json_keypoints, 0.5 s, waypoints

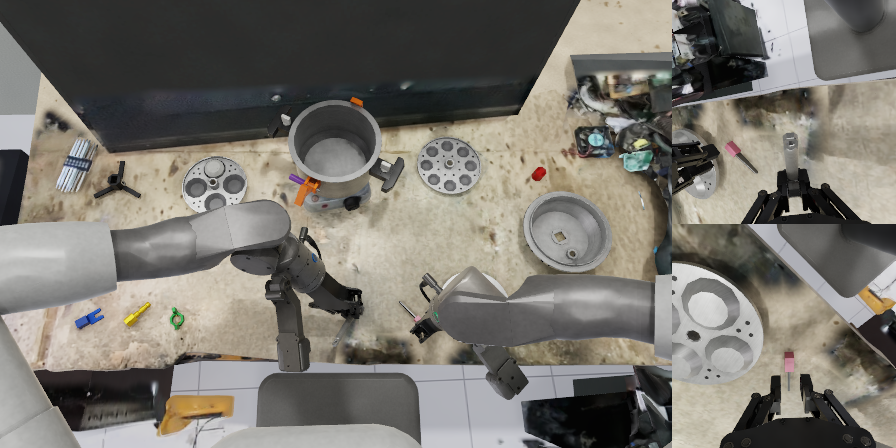R 268 -148 47, 8 7 -99, -69 72 -1, 19. L 279 -24 53, -24 -47 -85, 9 86 -50, 10. Camera 146 0 849, 34 0 -94, 0 -100 0
{"right": {"points": [258.3, -156.1, 166.3, 281.0, -162.1, 47.1, 254.2, -134.2, 46.9]}, "left": {"points": [307.6, 32.3, 155.4, 280.6, -10.8, 45.6, 277.9, -36.8, 60.6]}}

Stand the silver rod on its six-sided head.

{"right": {"points": [258.2, -156.2, 166.4, 280.7, -162.1, 47.1, 254.1, -134.3, 46.9]}, "left": {"points": [325.9, 53.1, 142.1, 279.6, 1.2, 43.9, 284.6, -16.1, 52.7]}}
